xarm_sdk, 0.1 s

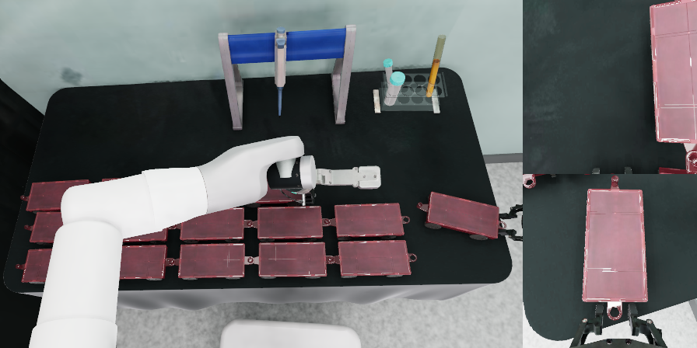R 392 -477 44, 14 55 -82, 97 -24 1, 30. L 474 -43 39, 28 -20 -94, -96 -6 -27, 31. Camera 142 2 886, 39 8 -92, 5 -100 -7
right.set_servo_cartesian([392.3, -477.3, 43.9, 179.4, -34.9, 76.7])
right.set_gripper_position(372)
left.set_servo_cartesian([474.2, -43.3, 38.5, -163.8, -12.2, -90.2])
left.set_gripper_position(381)

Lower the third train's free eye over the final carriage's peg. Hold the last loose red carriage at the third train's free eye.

right.set_servo_cartesian([391.5, -475.7, 37.6, 179.6, -35.0, 76.5])
right.set_gripper_position(383)
left.set_servo_cartesian([473.8, -43.6, 37.8, -163.7, -12.2, -90.2])
left.set_gripper_position(387)
